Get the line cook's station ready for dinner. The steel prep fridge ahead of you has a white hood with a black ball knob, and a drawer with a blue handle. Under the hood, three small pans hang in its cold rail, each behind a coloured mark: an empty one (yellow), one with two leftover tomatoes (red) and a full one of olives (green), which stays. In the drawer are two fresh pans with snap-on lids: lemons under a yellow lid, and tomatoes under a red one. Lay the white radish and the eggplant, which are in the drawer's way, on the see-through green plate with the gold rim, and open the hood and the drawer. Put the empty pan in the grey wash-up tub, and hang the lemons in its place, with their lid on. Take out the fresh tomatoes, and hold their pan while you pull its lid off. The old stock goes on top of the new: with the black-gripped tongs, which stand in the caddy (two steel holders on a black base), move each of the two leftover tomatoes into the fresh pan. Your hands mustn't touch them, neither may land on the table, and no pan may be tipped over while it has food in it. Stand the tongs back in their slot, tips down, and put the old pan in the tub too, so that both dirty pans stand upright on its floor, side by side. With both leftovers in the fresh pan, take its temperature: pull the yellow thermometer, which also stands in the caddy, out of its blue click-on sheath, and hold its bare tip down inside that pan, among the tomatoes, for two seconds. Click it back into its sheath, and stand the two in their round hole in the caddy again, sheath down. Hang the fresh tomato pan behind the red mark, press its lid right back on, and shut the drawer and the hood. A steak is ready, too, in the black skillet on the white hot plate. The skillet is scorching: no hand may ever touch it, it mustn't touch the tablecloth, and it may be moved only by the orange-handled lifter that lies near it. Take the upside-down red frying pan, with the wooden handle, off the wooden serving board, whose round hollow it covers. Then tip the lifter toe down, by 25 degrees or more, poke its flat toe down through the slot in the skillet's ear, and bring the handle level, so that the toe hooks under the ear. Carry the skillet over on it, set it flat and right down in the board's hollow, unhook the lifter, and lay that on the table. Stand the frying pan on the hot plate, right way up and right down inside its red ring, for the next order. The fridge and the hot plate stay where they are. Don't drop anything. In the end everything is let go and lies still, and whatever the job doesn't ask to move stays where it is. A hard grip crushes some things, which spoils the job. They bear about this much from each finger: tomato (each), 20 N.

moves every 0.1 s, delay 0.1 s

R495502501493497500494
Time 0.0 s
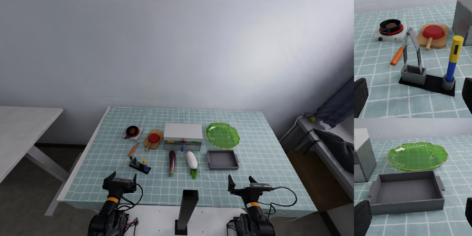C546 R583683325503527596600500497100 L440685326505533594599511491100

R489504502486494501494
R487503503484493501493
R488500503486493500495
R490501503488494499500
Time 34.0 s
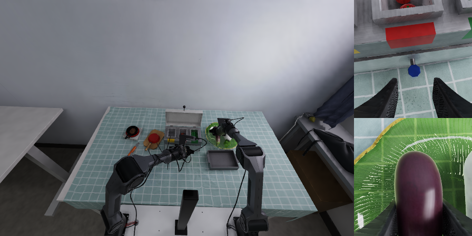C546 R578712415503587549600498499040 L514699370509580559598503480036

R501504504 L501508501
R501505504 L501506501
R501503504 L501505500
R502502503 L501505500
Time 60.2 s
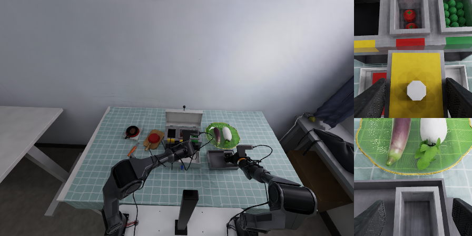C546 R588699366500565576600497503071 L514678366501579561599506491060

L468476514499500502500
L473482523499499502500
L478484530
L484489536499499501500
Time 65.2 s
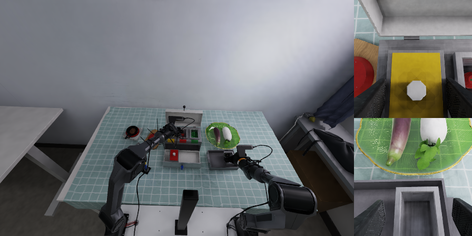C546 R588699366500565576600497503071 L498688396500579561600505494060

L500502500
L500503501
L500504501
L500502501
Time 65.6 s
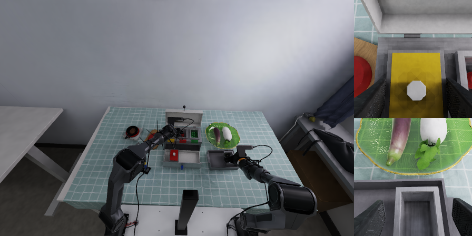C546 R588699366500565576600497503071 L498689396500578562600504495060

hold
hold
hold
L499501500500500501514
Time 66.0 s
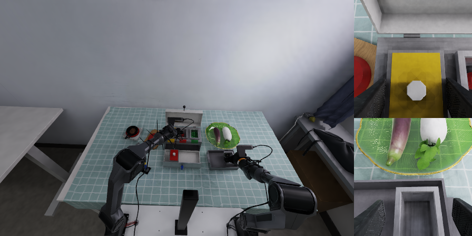C546 R588699366500565576600497503071 L498689396500578562600504495060

L500501500500500500511
R485500499497499502507 L500491496500500500505
R470500497494498504507 L500483492
R458500496492498506500 L500476488
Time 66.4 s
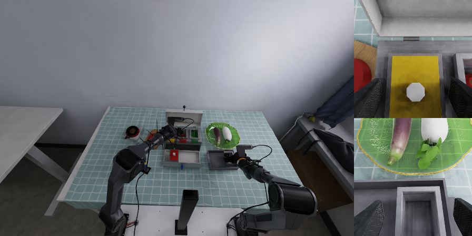C546 R584699366498567574600498505077 L498686397501577564600503494071

R468500496494499506500 L500483489
R468500495494500505500 L492491481497501501500
R464500495493500505500 L484498474496502502500
R457500495492498504500 L477501468496502502500
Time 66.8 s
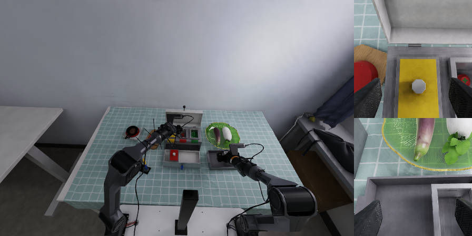C546 R573698365492572569600504506077 L495680393501576564600504494071

R469500496494499503500 L484503477497502501500
R469501495494500503500 L483502478497502500500
R465503494492500502500 L481502476497502500500
R457503493491499501500 L477501471497502500500
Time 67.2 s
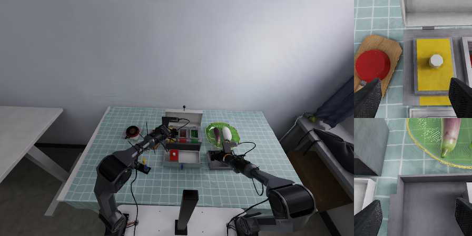C546 R561696365488575565599510507077 L488678385502577563600504492071

R470505494493499500500 L484502479497501500500
R471506494493500499500 L484502478497502500500
R467507494493500498500 L482502475497502500500
R459506493492500498500 L478501470497502501500
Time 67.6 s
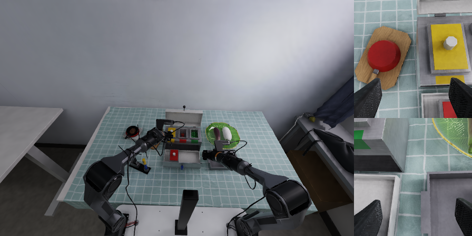C546 R550696364487579560599511507077 L481676378503578563599504490071

R472506494494500498500 L485502478497502501500
R472506494494500497500 L484502478497502500500
R468506493494501496500 L481502475497502500500
R460506492494501495500 L477501470497502500500
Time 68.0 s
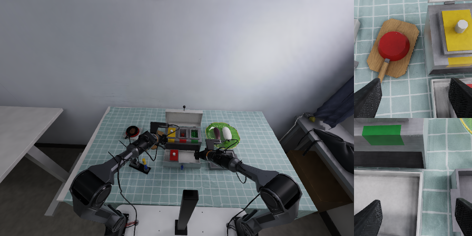C546 R538696363488582556599510507077 L474675371504578563599505488071

R472506494496501496500 L485502478497502500500
R472506494497501496500 L485502478497502500500
R469506494497502495500 L482502475496502500500
R461505493497502494500 L477501470496502500500
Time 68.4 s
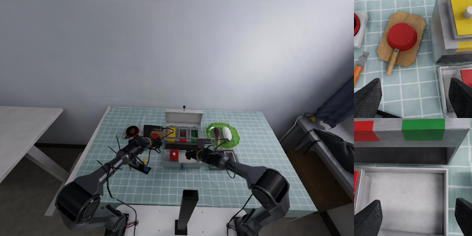C546 R527695363491584554600508505077 L468672365505578563599504487071

R473505494498502495500 L484503477496502501500
R473505494499502495500 L484505476495502501500
R470505494499503494500 L481505472495502501500
R463505494500504494500 L476504467495502501500
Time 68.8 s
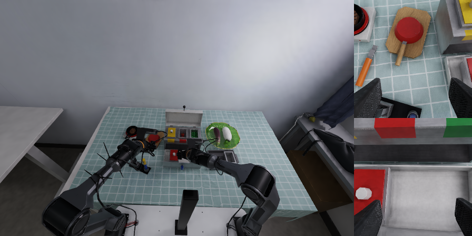C546 R515695362494584554600505503077 L461670358506578563599504485071

R474505494500502495500 L484505475495502501500
R477506494501503495500 L493507485495501500500
R479505495501503495500 L500508491495500500500
R478505496501503495500 L501508493495500500500
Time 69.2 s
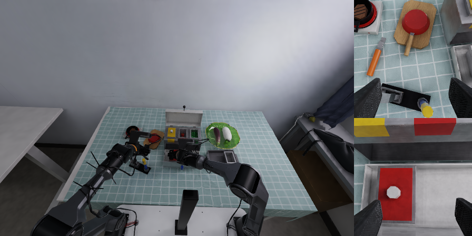C546 R505695362498583555600502500077 L457669354507578562598505483071

R480505495501502496500 L501508494495500500500
R484505496501502496500 L501508494496500499500
R488505496500502496500 L501507496497500500500
R492505497500502496500 L501505497
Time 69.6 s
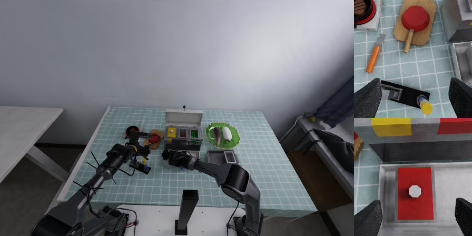C546 R499694362501582557600501498077 L457671352507580560599504484071

R497508499500501497500 L500503498
R500512500 L500502499
R501513502
R501514502
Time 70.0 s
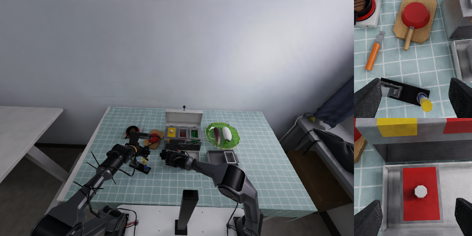C546 R498695362502582557600500496077 L456671352506580560599504484071

R502513503
R502511502
R502509501
R502509500
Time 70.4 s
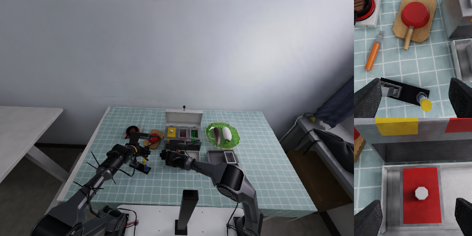C546 R497696362502582557600500496077 L457671352506580559599504484071

R503509500
R503508500
R502507500
R502505499
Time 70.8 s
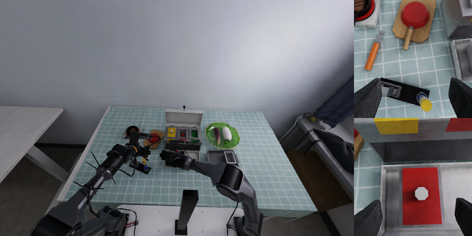C546 R498698363503582557600499497077 L457671352506580559599504484071

R502504499
R501502500
hold
hold
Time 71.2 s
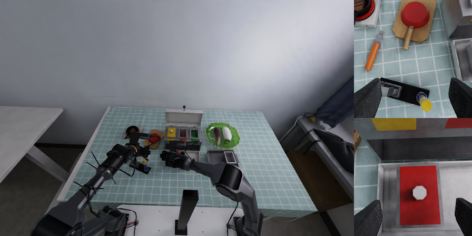C546 R498699362504582556600498497077 L457671352506580559599504484071

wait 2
R500506504
R501511508
R501513509
R501513508
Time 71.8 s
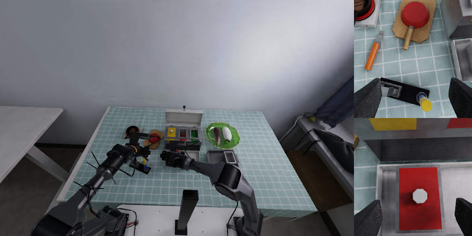C546 R498701364504582556600498497077 L457671352506580559599504484071

R501509505
R501507504
R501507504
R501508504
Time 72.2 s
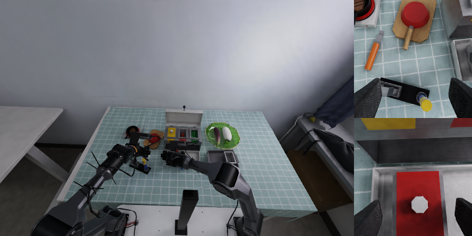C546 R499704366504582556600498497077 L457671352506580559599504483071

R501507504
R501506503
R501505503
R500503502
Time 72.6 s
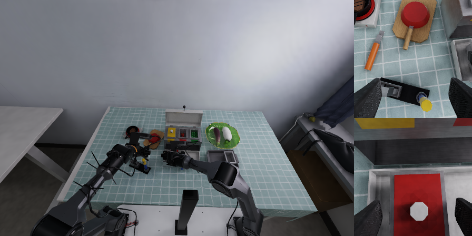C546 R499706367504582556600498497077 L457671352506580559599504483071

R500502501
hold
hold
R500500500500500499494
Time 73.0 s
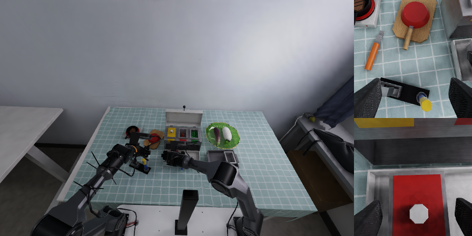C546 R499707368504583556600498497077 L457671352506580559599504483071

R500500500500500499494
R500499500500500500487
R499498500500500500487
R499498500500500500487
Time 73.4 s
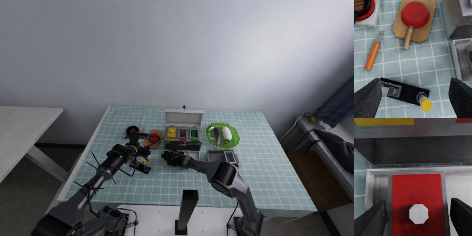C546 R499707368504583556600497497061 L457671352506580559599504483071

R499498500500500500487
R499498500500500500487
R500498500500500500494
R499498500500500500494
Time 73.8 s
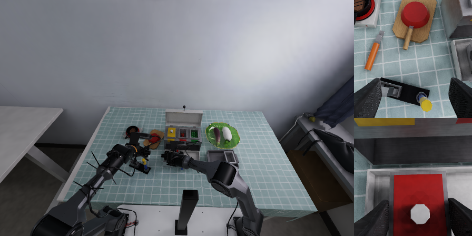C546 R499707368504583556600497497060 L457671352506580559599504483071

R500498500500500500494
R500499500500500500504
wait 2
R501484499
R502469497499501501500
R502458497
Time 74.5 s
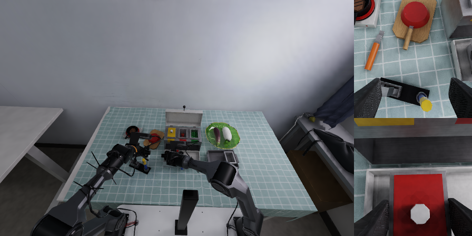C546 R500706367506583555600495497060 L457671352506580559599504483071

R500449498
R499447498
R499458498
R510470497502492501500 L511499498503503493494
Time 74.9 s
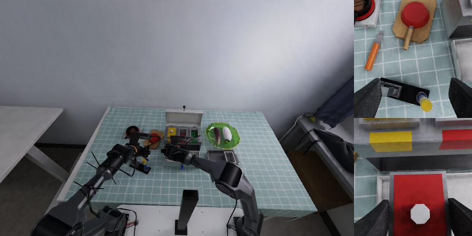C546 R500691367505584555600497496060 L457671352506580559599504483071

R520478496502485500500 L523497495505505487494
R530482494502480500500 L533496493509508483487
R534482492502478501500 L538493493512509481487
R535485490502478502500 L542496493513510482487
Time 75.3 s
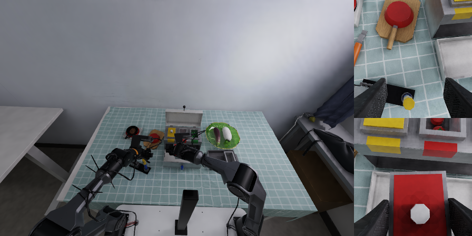C546 R509686364497584554599494514060 L465673349522576561597491476054

R533488489502479503500 L543500492512511483487
R521492493502485503500 L531498496510507487487
R520495493502486503500 L527504496508506491487
R523496492502485503500 L528510496507506493487
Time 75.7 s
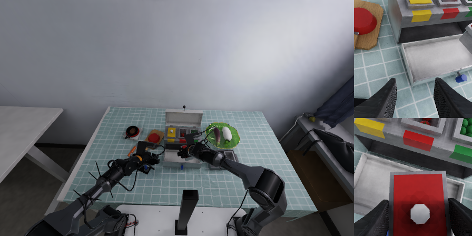C546 R519684360487584552595495532060 L477676345540566563591480464034

R521495493502486503500 L524512497506505495487
R522496493502486503500 L521520498504504498487
R524497492502485503500 L520526499503503501487
R521497494503486503500 L516524499502501502492
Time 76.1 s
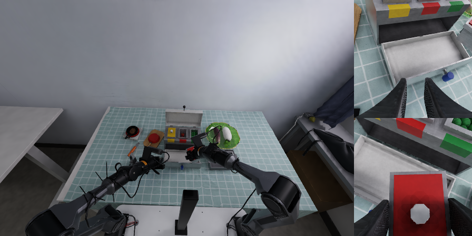C546 R529684356479585548588496547060 L486683343546563562587479456013

R522499494503486503500 L515526499501501504500
R524501493503485503500 L516529499501500506500
R521500495504488503500 L513526500501500506500
R511498498504493503500 L512528500501498508500
